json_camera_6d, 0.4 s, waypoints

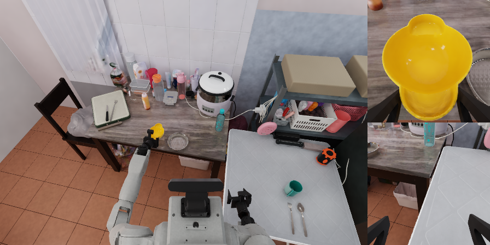R 317 412 1162, -4 -53 84, 100 -6 1, 89. L -223 120 1467, 21 -32 92, 97 15 -17, 61. Camera 1324, -3 -63 -77
{"right": {"position": [0.317, 0.412, 1.162], "rotation": [-0.048, -0.843, -0.536, 0.998, -0.062, 0.009], "gripper": 0.089}, "left": {"position": [-0.223, 0.120, 1.467], "rotation": [0.080, -0.936, -0.344, 0.974, 0.146, -0.171], "gripper": 0.061}}

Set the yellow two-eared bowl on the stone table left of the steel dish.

{"right": {"position": [0.317, 0.412, 1.162], "rotation": [-0.051, -0.847, -0.530, 0.998, -0.063, 0.006], "gripper": 0.089}, "left": {"position": [-0.250, 0.135, 1.491], "rotation": [0.089, -0.934, -0.347, 0.975, 0.153, -0.164], "gripper": 0.055}}
